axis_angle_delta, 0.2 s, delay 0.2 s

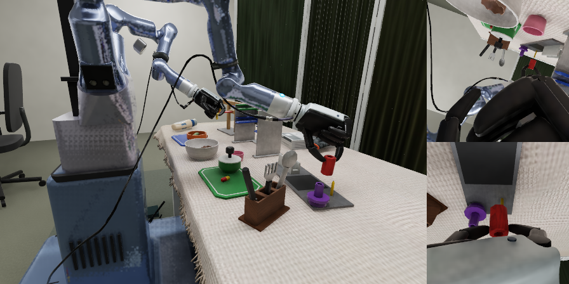R 513 -366 91, -8 -45 -89, 99 -12 -3, 25, tips -11 74 131, -10 122 137, -16 85 83, -34 84 78, -53 89 76. L 348 58 151, -5 -97 -24, 94 4 -34, 39, tips 21 64 129, 24 125 135, 23 85 77, 39 86 69, 57 92 62. Camera 102 -782 286, 27 92 -28, 96 -28 0

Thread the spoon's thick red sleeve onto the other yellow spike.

right position: 0.5 -1.2 -0.3; rotation: -0.98 -0.22 0.00 1.6; gripper: 0.0; thumb: 0.0 0.0 0.0; ring: 0.0 0.0 0.0
left position: 0.0 0.0 0.0; rotation: -0.17 0.21 0.96 0.1; gripper: 4.5; index: 0.0 -0.1 0.0
